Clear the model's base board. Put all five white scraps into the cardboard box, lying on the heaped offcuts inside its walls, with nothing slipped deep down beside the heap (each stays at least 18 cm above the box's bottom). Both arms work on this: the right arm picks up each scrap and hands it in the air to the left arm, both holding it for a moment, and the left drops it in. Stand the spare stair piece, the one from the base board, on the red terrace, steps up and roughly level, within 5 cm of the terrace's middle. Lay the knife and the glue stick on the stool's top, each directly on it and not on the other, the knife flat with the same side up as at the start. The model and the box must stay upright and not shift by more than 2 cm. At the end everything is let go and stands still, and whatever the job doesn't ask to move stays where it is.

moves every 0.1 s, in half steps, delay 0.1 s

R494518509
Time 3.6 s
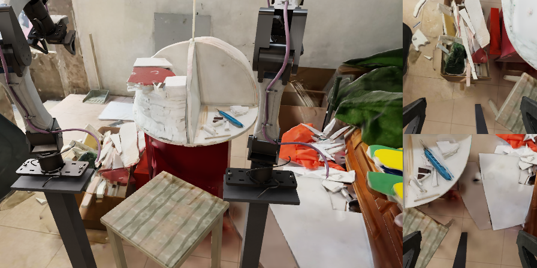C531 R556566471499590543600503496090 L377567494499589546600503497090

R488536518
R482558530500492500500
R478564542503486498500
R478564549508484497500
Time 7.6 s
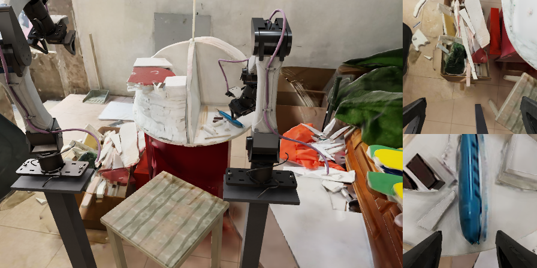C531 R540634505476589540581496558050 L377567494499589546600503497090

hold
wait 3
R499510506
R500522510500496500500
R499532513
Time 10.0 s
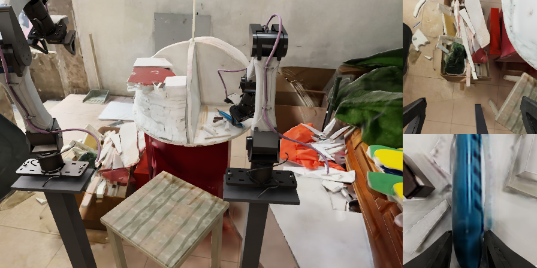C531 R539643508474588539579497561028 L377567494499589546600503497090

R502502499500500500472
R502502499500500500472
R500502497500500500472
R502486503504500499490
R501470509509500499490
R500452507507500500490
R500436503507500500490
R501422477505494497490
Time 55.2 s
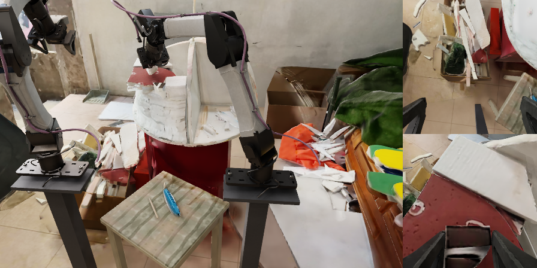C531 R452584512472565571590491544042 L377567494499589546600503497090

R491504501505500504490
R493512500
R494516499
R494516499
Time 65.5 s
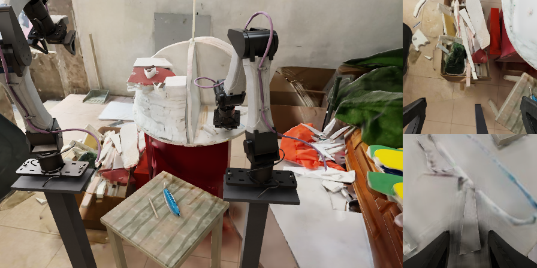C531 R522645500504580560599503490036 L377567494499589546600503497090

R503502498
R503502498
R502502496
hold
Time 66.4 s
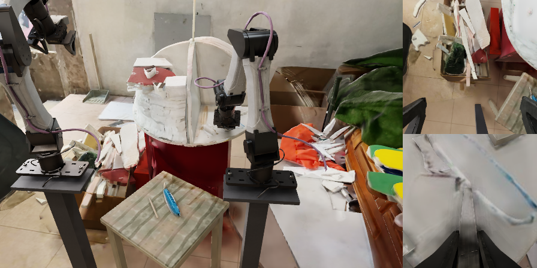C531 R523645500505579560599502489018 L379568493500589545600502495090

R497470510508500501483 L558532464509520499500
R497470510508500501483 L540518474510516500500
R495450503508498501490 L539512483513522498500
R494434499507496503490 L541516489514528500500
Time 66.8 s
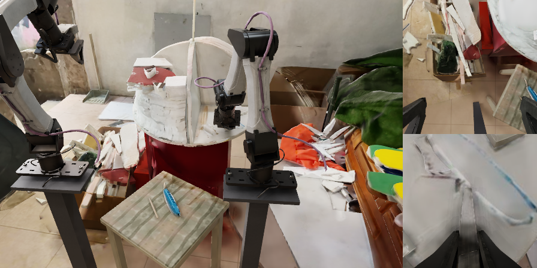C531 R523644500505579561599503489018 L386572487504588547599502486090

R485422479507482503490 L550526484513538498500
R476422456503470500490 L553520482515542497500
R476446451500468500490 L540510491514534495500
R466462441497460500490 L545512491515538494494
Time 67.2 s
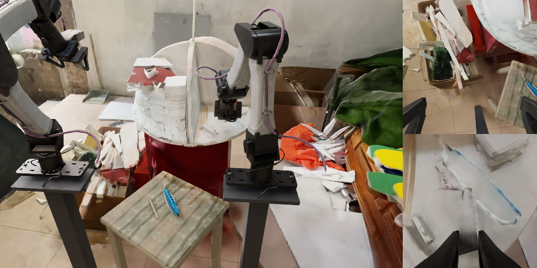C531 R522631497500575566600504495018 L392577484513586549595502470090

R457470432496450498490 L550516487514542492494
R451470422497442500490 L558520479516548491490
R446464423500438500490 L563518478516550491493
R445464424501436502490 L564518477518552490490
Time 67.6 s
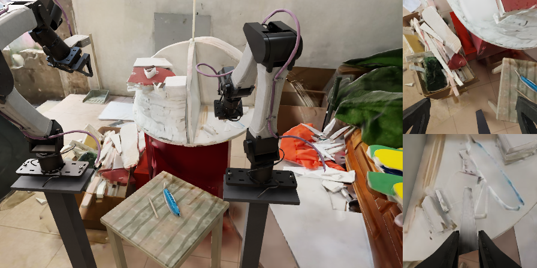C531 R520627487487575565599503516018 L399581481525583550588501453079

R442470421500434500490 L564520477516552489493
R442472416501434502490 L563520475515552487489
R440474415500432503490 L563518475517552486493
R439474413500432503490 L565518474517552486484
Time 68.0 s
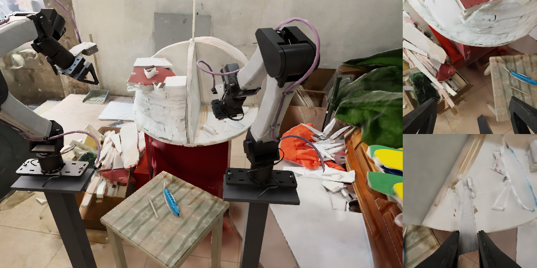C531 R516621477469573561590503543018 L407586477540579546575500434066

R438476414500432503490 L565518471516552484487
R433478415501432504490 L565518471515552482486
R433482415502434506490 L564516470515552482493
R428482418501434509490 L563516468513552481490
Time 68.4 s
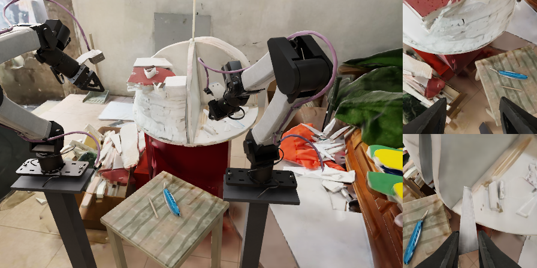C531 R510617468452571552574502567018 L416591473555575538558499418047

R423482422502436510490 L562516466513552481493
R415482427505436514490 L562516466512552479490
R410480434507436517490 L561518465510552479493
R407480440508438521490 L558518464508552477500
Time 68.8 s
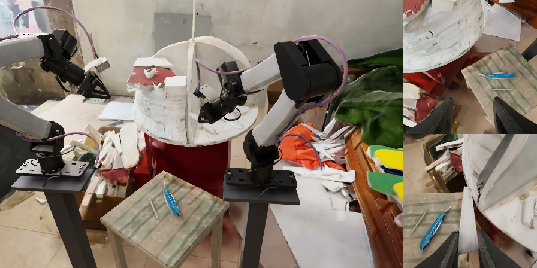C531 R501616461436568537552503585018 L424595468567569527537500407035

R403480448509440523490 L558518464507552478500
R399478456509442528490 L559520462507550478500
R396474460511444529490 L559518462507548478500
R417468472511458526490 L547512470506538481500
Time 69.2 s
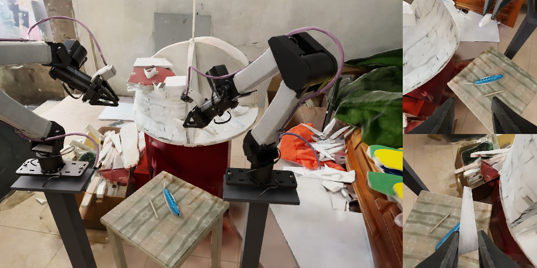C531 R489618456424563518528506596018 L432600463576564509514498401035

R420460480513464525490 L543508477505530482500
R424456489513470525490 L542510483503522483500
R425458491510474522490 L541514481501520487500
R435460494509478520490 L535512483499516488500
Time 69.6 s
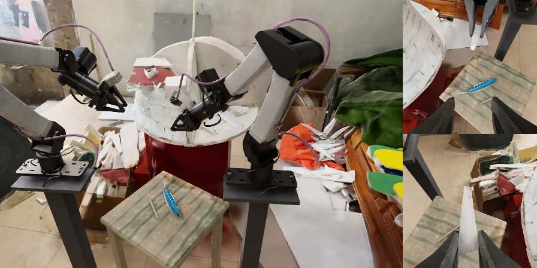C531 R480619454419558509515506599018 L438603461580561501501500400035

R442460494508480521490 L531506488498512490500
R456462497505484518490 L522502490498508490500
R461466496503486515490 L519502489496506491500
R463464496505488514490 L518504490494504492500
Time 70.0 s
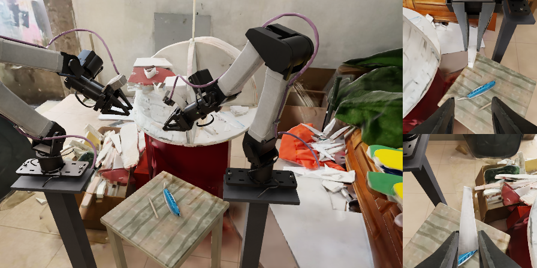C531 R475618455416555506510504599018 L442604461581559499497502400035

R462468495504490512490 L519506489494504495500
R465472495502490510490 L519506489494504495500
R466474497501492509490 L518508490494502495500
R470472499501494509490 L514508492495502496500
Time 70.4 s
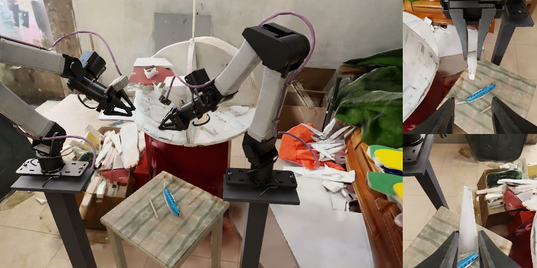C531 R471618454415553504507504600018 L444605460582557497496501400035

R476474500501494509490 L508508494495502496500
R481474501503496508490 L504504495
R484476501503496508490 L503504493
R486476500503496508490 L501504492
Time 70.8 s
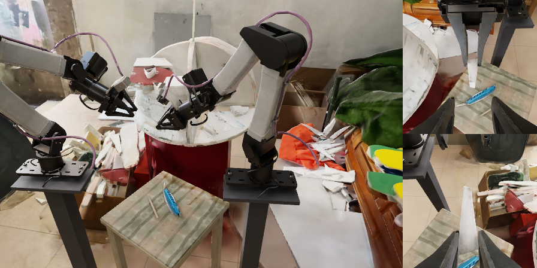C531 R470617454415553504507505600018 L445605460582557497496501400035

R486476500503496508490 L501506492
R487478499503494508490 L501504492
R487480499503494508490 L503500493
R490484497502496506490 L502498496
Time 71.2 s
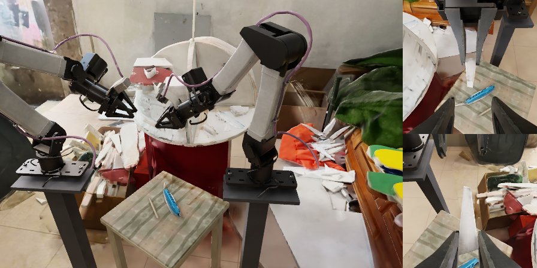C531 R469616455414551504507503600018 L445606459582557497496500400035

R494490495 L502498496
R498496494
R499498496
hold
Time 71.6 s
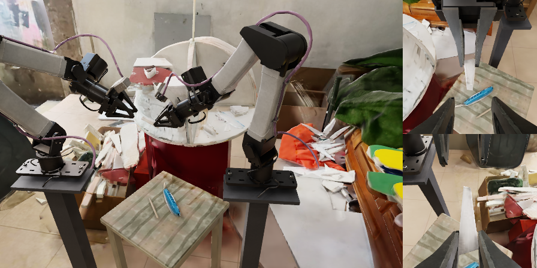C531 R468615455413550503505503600018 L445606459583556496495499400035

hold
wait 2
L508506501
L518512502501498502500
L524518503
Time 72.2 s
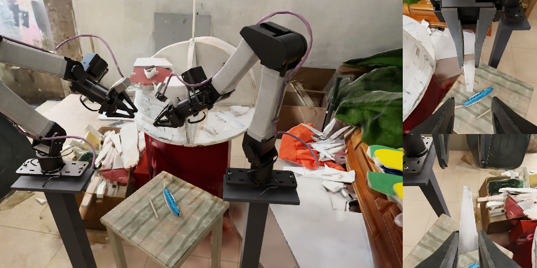C531 R468615455413549503505503600018 L447606458583555494494499400035

L523518508502494503500
L515512519504492502500
L514510520505492504500
L513510518505492504500
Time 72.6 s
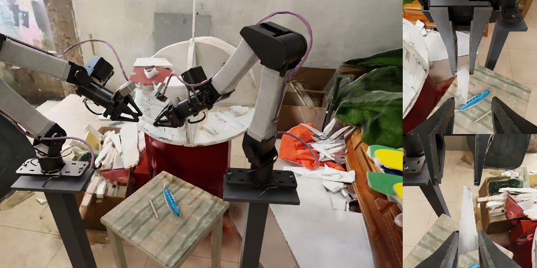C531 R468615455413549503505503600018 L450608457583555493493497400035

L513512515505492504500
L513514515505492504500
L511514516505492504500
L511512516507492503500
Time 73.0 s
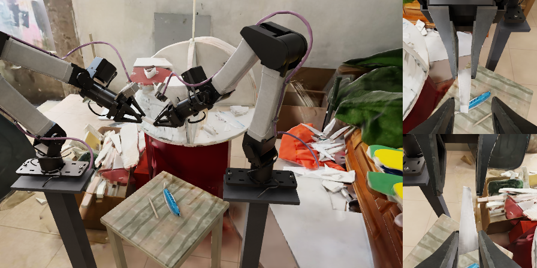C531 R468615454413549503505503600018 L452610457583556493493497400035

L507508517507492503500
L501506516507494503500
L500502517505494504500
L499504516505494504500
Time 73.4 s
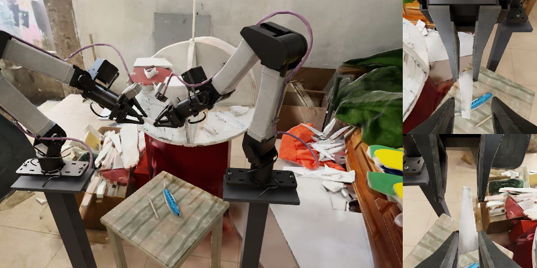C531 R468615454413549503505503600018 L453610457583556493494497400035

L499502516505494504500
L499502516504494502500
L499500513504496502500
L500500510
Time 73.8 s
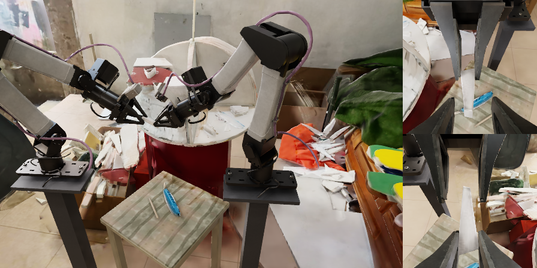C531 R468615454413549503505503600018 L453611458582557495495498400035

L500498507
L501496504
L502496503
L502494503
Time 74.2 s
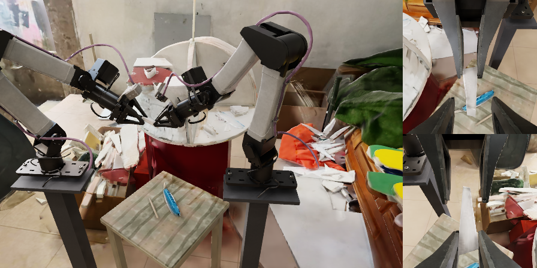C531 R468615454413549503505503600018 L453611458582557496496498400035

L502494503
L502494503
L501496502
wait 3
L500498500502500499465
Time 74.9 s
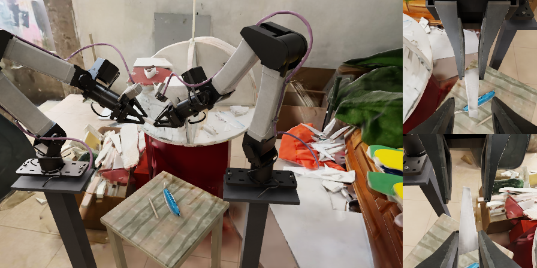C531 R468615454413549503505503600018 L453611459582557496496499400035

L500498500502500499465
L500498500502500499487
L500498500500500500492
L500500500500500500492
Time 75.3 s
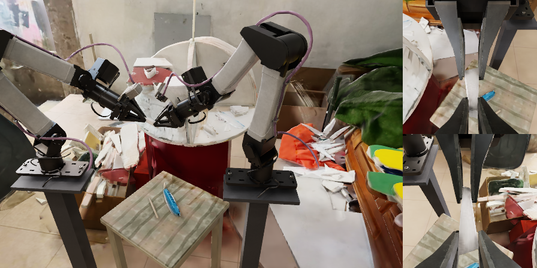C531 R468615454413549503505503600018 L453611459582557496496499400008

L502498499500500500492
L500500497
L500500500
hold
L500500497
R500500500500500500520 L500500497
R500500500500500500520 L500500500
R500500500500500500517 L500500500
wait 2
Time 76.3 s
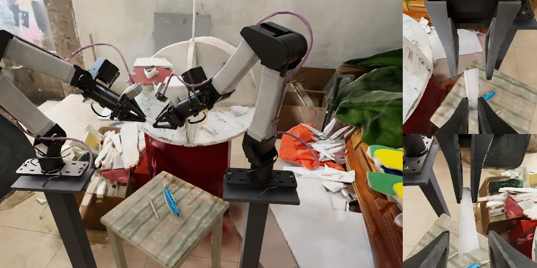C531 R468615454413549503505503600036 L453611459582557496496499400008

hold
R507494500 L484490501
R516490499 L470480502
R526486499 L448486517500492500492
R533490494 L433494527497488502492
R530498494497498495500 L441508517493490505492
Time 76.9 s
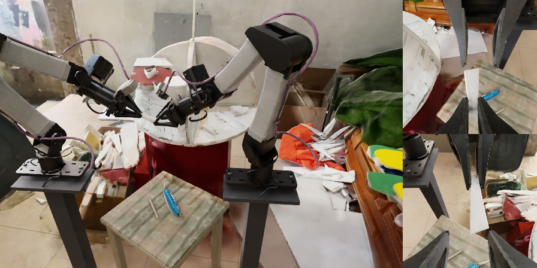C531 R470611455412548505506501600036 L447608464582557504503502400008

R530502491494496495500 L448524519493490505492
R532502490494496495500 L452532526493486505492
R536500492494498495500 L448544541493480505492
R528500491495496496500 L464542525493486505492
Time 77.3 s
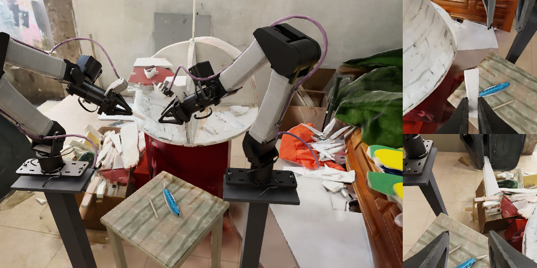C531 R474610455413549506507501600036 L438611471580559513515502401008

R533508494494500495500 L465548527493484505492
R540514501494504492500 L462554534493480505492
R548514506494508492500 L454564549493472507492
R537512501495504493500 L465554534495478506492
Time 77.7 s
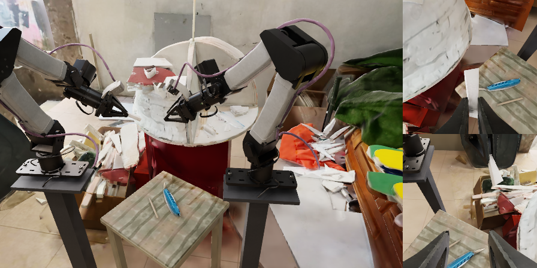C531 R479609456414550509511501599036 L432617478577561520525500403008

R533518502494506492500 L466550538497478507492
R531524505494508492500 L462552546496474505492
R535528512493514490500 L451564556493468507492
R530522511496512491500 L461554539492474506492
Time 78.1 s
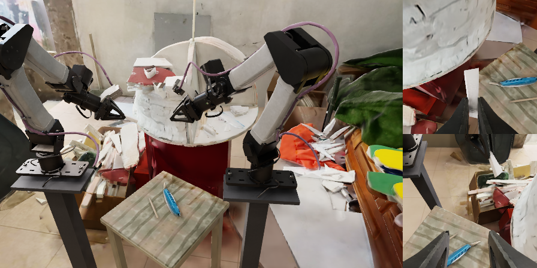C531 R484610457416552513516501599036 L426624485572563529537500407008

R528522515496512491500 L463550541495474506492
R530524518496514491500 L460552545496470505492
R535530522498518490500 L452564553493466507492
R529528517496514491500 L460554537492472506492
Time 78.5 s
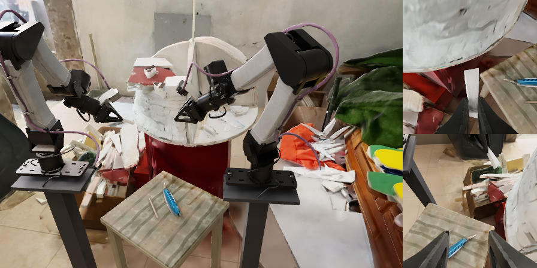C531 R487612459418555518522501597036 L421631493566566537549500413008

R527524518498514490500 L462548544493472505492
R529520524499516491500 L459548553496470505492
R534524528498518490500 L451558563496464505492
R527524521497516492500 L461542552498470504492
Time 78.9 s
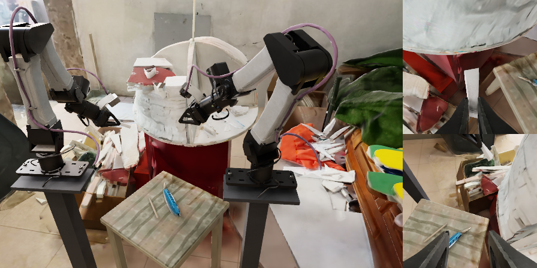C531 R491615461422558524529500596036 L415639499559569543560498420008

R527524521496516491500 L461536559501470504492
R529526521496516491500 L459538567501468504492
R534528528496520491500 L452552575498464504492
R528526522494516492500 L461544552497470502492
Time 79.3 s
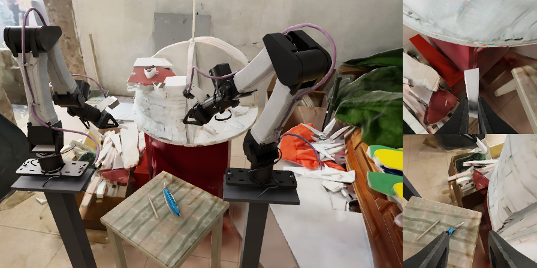C531 R494616464426560530536498593036 L410645508551570550571499429008

R528526522494516492500 L461542552498468504492
R528526527494518492500 L461544559500466503492
R533526530494520492500 L456554570497462502492
R526522523494516492500 L462546551497470502492
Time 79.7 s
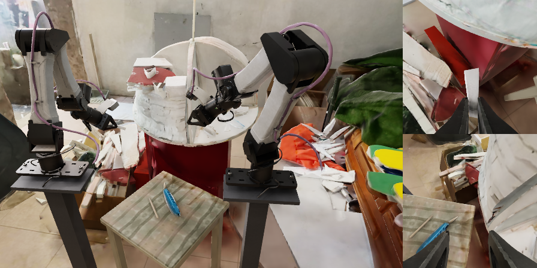C531 R497619466430563534543498590036 L405652517543571556580499440008

R526522523494516492500 L459544550497468502492
R527522525494518492500 L458548556497466502492
R533526530494520492500 L454562564495462503492
R527518528495516493500 L462552544494468502492
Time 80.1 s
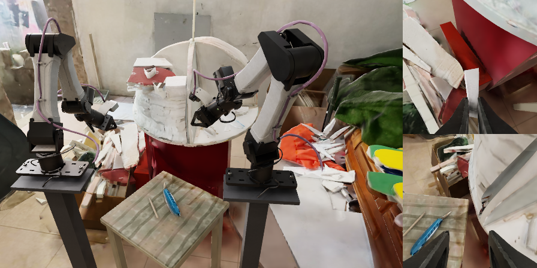C531 R500621468436567538549498587036 L401658527534571561587500451008

R527518528497516495500 L463552541496466501492
R526516531497518492500 L462554546496464501492
R531518534497520492500 L459566560496460501492
R525514529497516495500 L467554540494468502492
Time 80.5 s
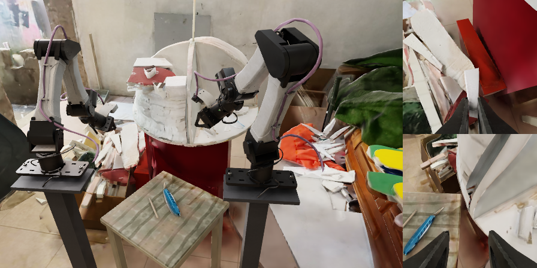C531 R504624471441569541555498583036 L396664536524572565594500465008

R526512533497518495500 L469554539494468502492
R527512535498518494500 L465558541494466502492
R530514540497520492500 L463572552494462502492
R524506537499516496500 L472564529493470500492
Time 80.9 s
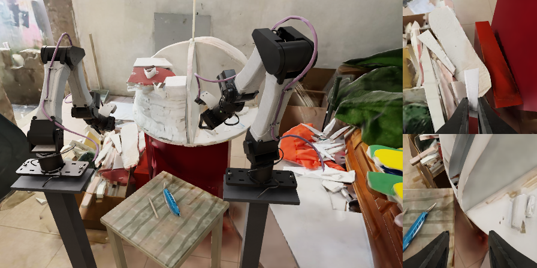C531 R507627473446573543561498579036 L392670546514571569598500479008

R523504540499518496500 L474566526491468501492
R526506540498518494500 L473570531491466501492
R530510543497520492500 L470578545493462500492
R524506534497516495500 L475570520491470501492
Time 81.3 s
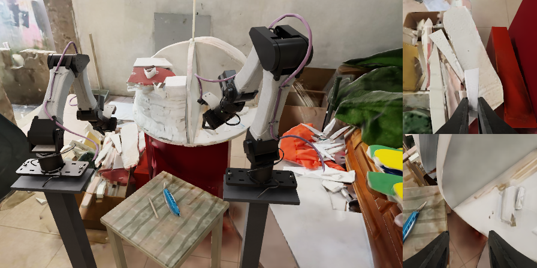C531 R510628476452575546567497574036 L389676556505570572600500493008

R524508534497518495500 L473574514488468501492
R526510538497518495500 L470580521487466502492
R531516544495522493500 L468588537490462502492
R525512536497516495500 L474576516488470501492
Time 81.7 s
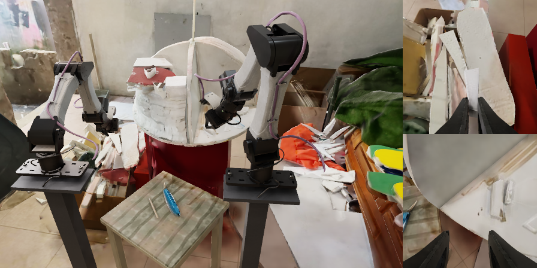C531 R513630479458577547572497569036 L385682565495569572600499507008

R519512538498516497500 L473582507487470502492
R517514542498516497500 L472590509486468500492
R518520551498518497500 L471598528488464501492
R517514542499514496500 L476588507487470502492
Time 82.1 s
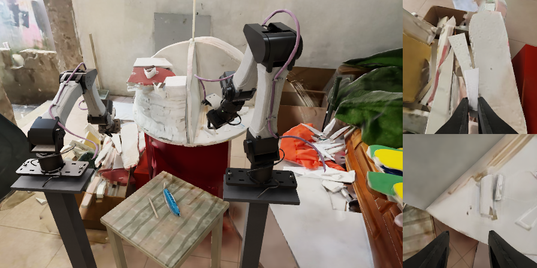C531 R514633483462579548576497565036 L382689573487569572598498520008

R512510538500512497500 L479590495485474503492
R507508534502508499500 L480588489483476504492
R502508535500508500500 L482588495486478505492
R502510530500506500500 L484584487485482503492
